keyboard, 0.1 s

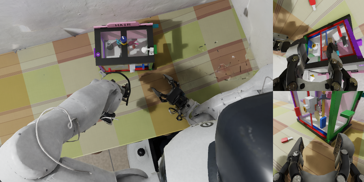R 86 1093 132, -75 3 66, 66 0 75, 70. L -77 1008 103, 11 97 22, -88 0 47, 42. Camera 1185, -1 100 8, 100 1 0

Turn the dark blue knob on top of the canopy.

R> x1 L> r18 w11 k1 e3 j1 z2
